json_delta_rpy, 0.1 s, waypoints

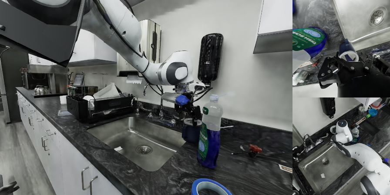R 799 -223 251, 23 -10 -97, 41 91 0, 89. Camera 204 -410 471, 78 61 -16, 62 -79 3

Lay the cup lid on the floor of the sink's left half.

{"arm": {"position": {"x": 10.3, "y": -4.3, "z": -4.5}, "rotation": {"roll": -0.6, "pitch": -1.0, "yaw": -1.1}}}
